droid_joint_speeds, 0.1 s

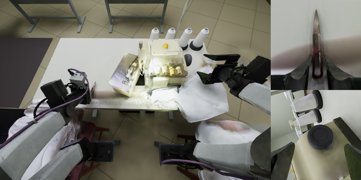R joints -34 94 48 12 -38 71, 405 -323 128, 88 15 -45, -46 0 -89, 87. L joints 22 69 19 5 22 19, 274 262 26, 75 -11 -65, -13 -99 2, 17. Camera 68 -3 554, 41 3 -91, 3 -100 -2

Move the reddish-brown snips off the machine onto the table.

[0.15, 0.20, 0.01, 0.28, 0.15, 0.10, 0.00, 0.02, -0.01, -0.01, 0.01, -0.07, -0.04, 1.00]
